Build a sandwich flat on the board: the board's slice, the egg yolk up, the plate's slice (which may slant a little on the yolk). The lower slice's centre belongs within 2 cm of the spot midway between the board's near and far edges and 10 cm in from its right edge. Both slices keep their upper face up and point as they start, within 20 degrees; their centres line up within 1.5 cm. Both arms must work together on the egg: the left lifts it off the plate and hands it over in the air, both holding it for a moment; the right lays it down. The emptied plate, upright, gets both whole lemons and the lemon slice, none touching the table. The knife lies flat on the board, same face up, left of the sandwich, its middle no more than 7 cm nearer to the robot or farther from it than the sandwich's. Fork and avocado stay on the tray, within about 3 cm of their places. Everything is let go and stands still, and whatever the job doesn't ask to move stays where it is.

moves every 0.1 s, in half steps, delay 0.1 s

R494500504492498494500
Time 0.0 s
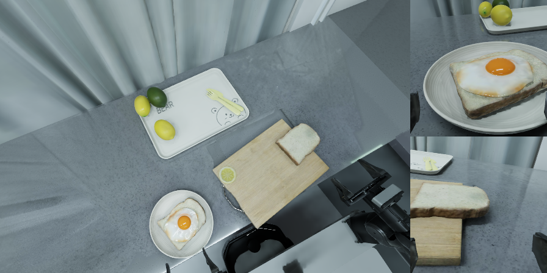C569 R611671291447516583583487555100 L485672229462521590593504538100

R490500508481498489500
R483498512471496482500
R480492515467496480500
R474492519464496477500
R472494522464496477500
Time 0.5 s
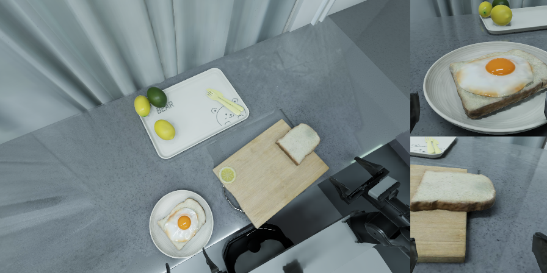C569 R608671292448534578580488558100 L485672229462521590593504538100

R469494525465496475460
R465494528465496475460
R460492530464496477460
R457492531464496477480
R454492532465496475493
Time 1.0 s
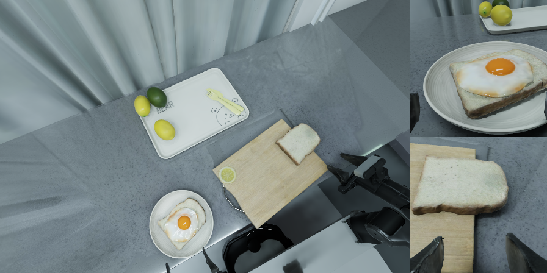C569 R601669297454560565577491563049 L485672229462521590593504538100

R452492533465496475500
R448488536465498475500
R446486537463498476500
R448486536465498480500
R456488528471498482500
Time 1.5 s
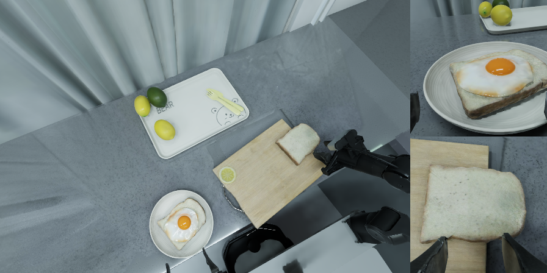C569 R589666307464581547575495566046 L485672229462521590593504538100

R467486520476498485500
R480488510482498487500
R486488502485498489500
R490488498488498492500
R493486497490498493500
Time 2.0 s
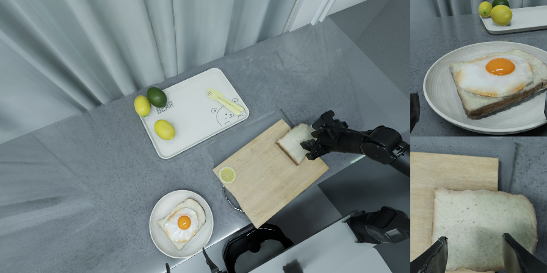C569 R581665313471589535575498567046 L485672229462521590593504538100

R495486496490498493500
R498486495492498494500
R499486493492498494500
R500484491492498494500
R503484488492498494500
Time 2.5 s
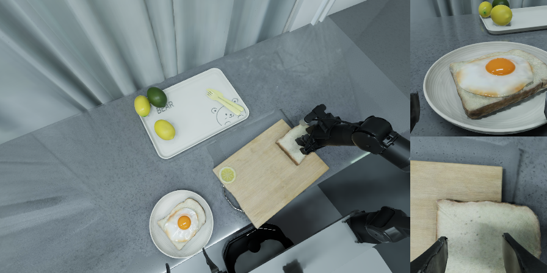C569 R577665316473591531575499567046 L485672229462521590593504538100

R507484485494498495500
R512486484
R513486482
R514486480
R514486480
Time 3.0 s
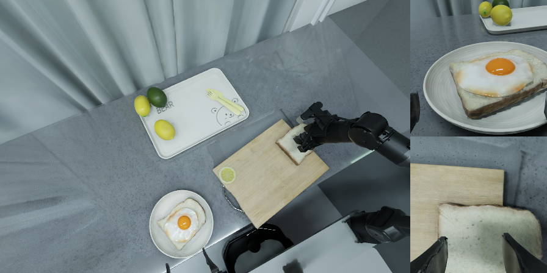C569 R576665317474592529575500567046 L485672229462521590593504538100

R512486484
R507486490
R504490495
R501494498
hold
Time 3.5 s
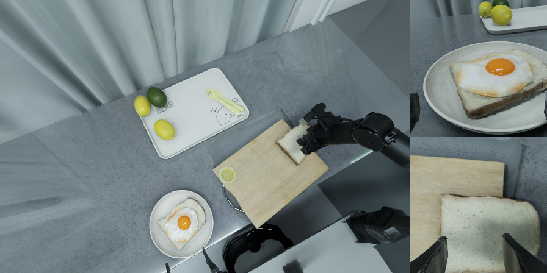C569 R578663315475593528574500567046 L485672229462521590593504538100

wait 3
R499506502
R501512503
R500518504498502499500
R500522504
R499526506496502498500
R499530506495502496500
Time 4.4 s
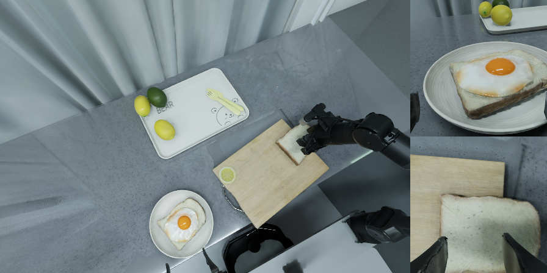C569 R578664315475593528574500567046 L485672229462521590593504538100

R500532509495502496500
R502534510495502496500
R502534510495502496500
R503532508495502496500
R503532508
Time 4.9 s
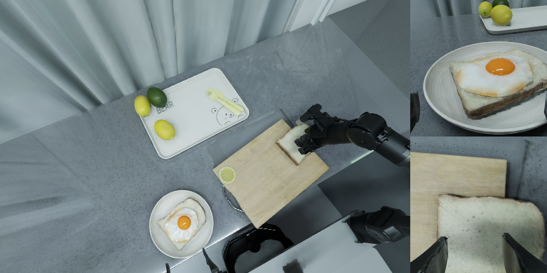C569 R577667315477594526574500567046 L485672229462521590593504538100

R503532508
R503532508
R504534506497504497500
R506534507497504497500
R506534507495504496500
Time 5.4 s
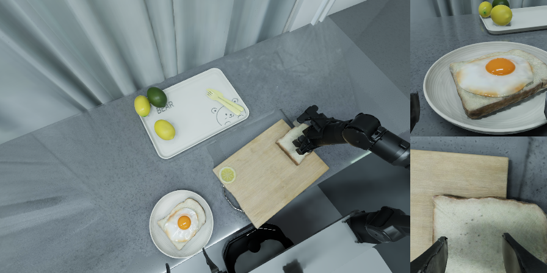C569 R577670316477594525574500567046 L485672229462521590593504538100

R504534506495504497500
R506532507
R506530505
R505530504
R505532504
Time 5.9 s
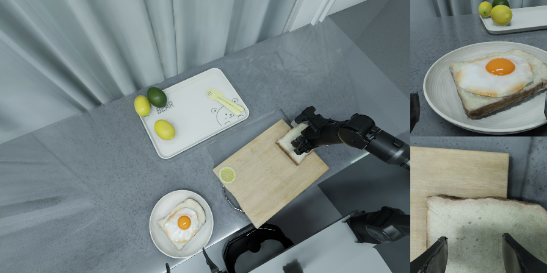C569 R577674316478595524575500567046 L485672229462521590593504538100

R505532504
R505532503
R505532503
R505532503
R505532503
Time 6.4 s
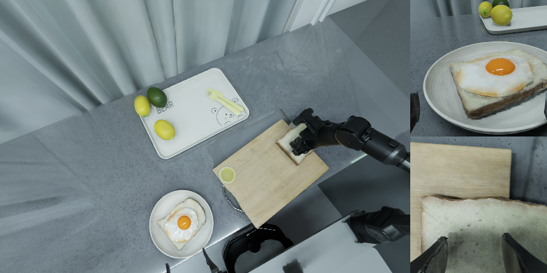C569 R577677316478595524575500567046 L485672229462521590593504538100

R504532502
R504532502
R505532503
R506534501
R506534501
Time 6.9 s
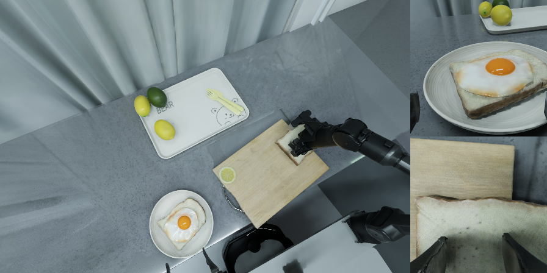C569 R577680317478594524575500566046 L485672229462521590593504538100

R500500500500500500500
hold
R500504500
R503506499
R493504490
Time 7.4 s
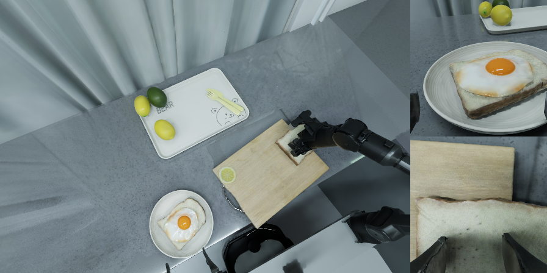C569 R577680317478594525575500567046 L485672229462521590593504538100

R484502482
R470504469
R464506459
R458508452
R457508449
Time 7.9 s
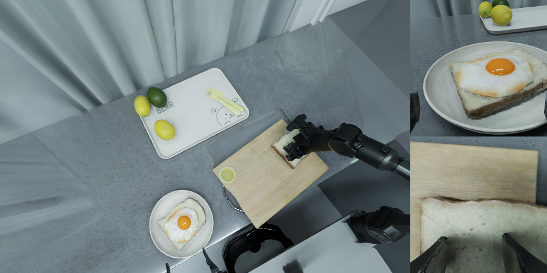C569 R571679312476594525574501567046 L485672229462521590593504538100

R461508451
R462510458
R472510470
R481512478
R493512490
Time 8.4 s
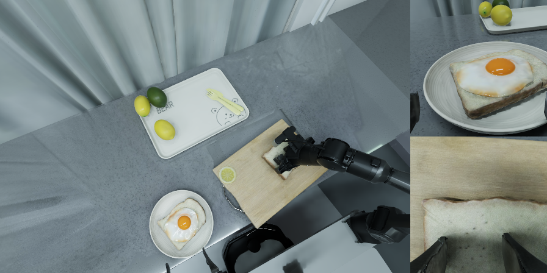C569 R562678303476594525575502567046 L485672229462521590593504538100

R501510498
R505492503
R505474504
R505450504
R507434503
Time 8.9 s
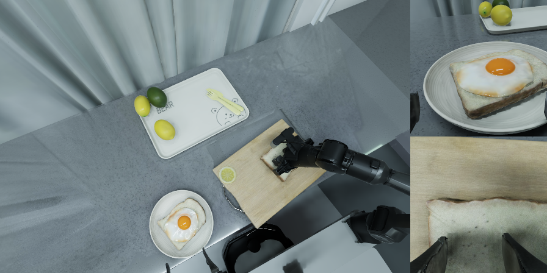C569 R561677301477594524575501566046 L485672229462521590593504538100

R508454502
R508476502
R508494502
R506500501
R506500501
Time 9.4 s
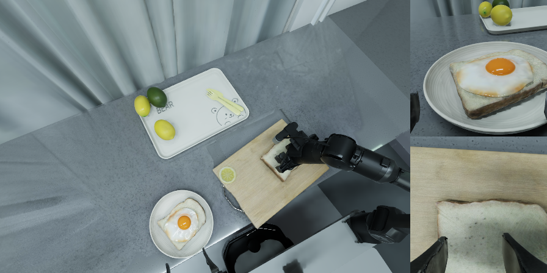C569 R561669302478594524575501566046 L485672229462521590593504538100

R505500503
R505500503
R504500502
R486500525501498503500
R470502550501496507500
R455504569504496511500
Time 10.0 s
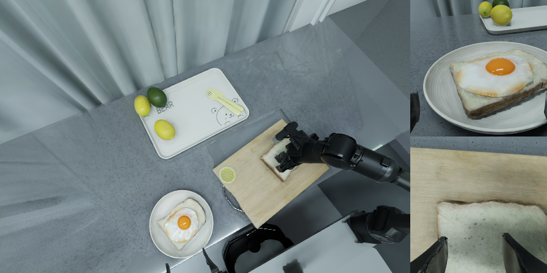C569 R561668302478594525575500567046 L485672229462521590593504538100

R446508579505496513500
R446506574507496514500
R446504574509494515500
R445500576510494516500
R446496574510494516500
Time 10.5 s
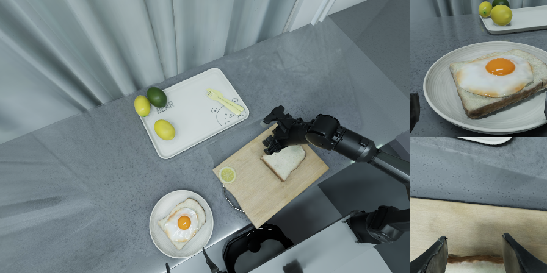C569 R551670317471592526572503570046 L485672229462521590593504538100

R445494576511492518514
R444490578513492519514
R446488574513492519508
R445484576517494521500
R443480577519494522500
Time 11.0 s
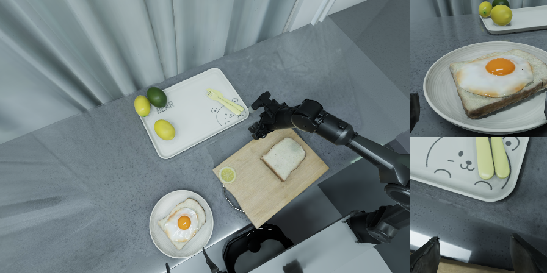C569 R542673332463588529567503574060 L485672229462521590593504538100

R445476576518494524500
R446472574520494524500
R449468571520494523500
R453464564520494523500
R459460556519496522500
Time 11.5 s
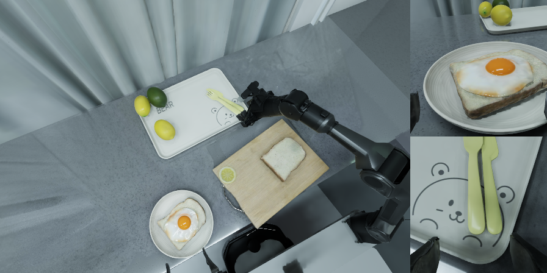C569 R532676345455582534562501579060 L485672229462521590593504538100

R471458539515498520500
R475454535513500519500
R476452533513500519500
R476448533515502520500
R479450530514502517500
